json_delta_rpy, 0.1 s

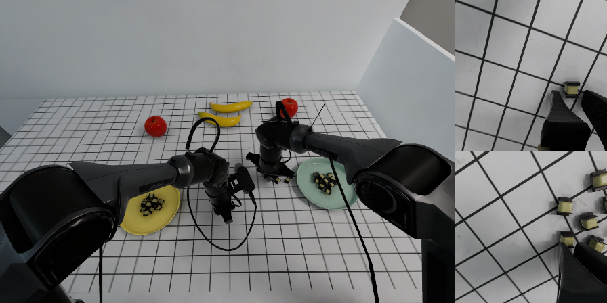R 382 -82 17, 13 -7 -99, -52 -86 -1, 12. L 281 55 13, 5 -14 -99, -95 -32 0, 30. Camera 28 33 583, 63 2 -78, 0 -100 -3

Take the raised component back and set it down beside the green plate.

{"right": {"position": {"x": -0.3, "y": 0.3, "z": 0.4}, "grip": 0.00}}
